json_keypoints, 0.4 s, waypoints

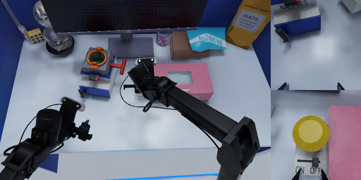R 416 -60 125, 61 0 -79, 0 -100 -1, 23. L 263 184 160, 64 -32 -70, -45 -89 0, 59. Camera 7 20 851, 46 -5 -89, -6 -100 2
{"right": {"points": [343.3, -60.8, 220.1, 416.3, -39.2, 124.9, 416.1, -81.8, 124.6]}, "left": {"points": [186.8, 222.2, 243.8, 245.4, 148.5, 159.5, 281.1, 219.2, 159.8]}}

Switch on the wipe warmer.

{"right": {"points": [336.4, -61.6, 214.4, 404.8, -39.9, 115.9, 404.7, -82.3, 115.6]}, "left": {"points": [186.8, 222.2, 243.9, 245.2, 148.0, 159.6, 281.4, 219.8, 159.9]}}
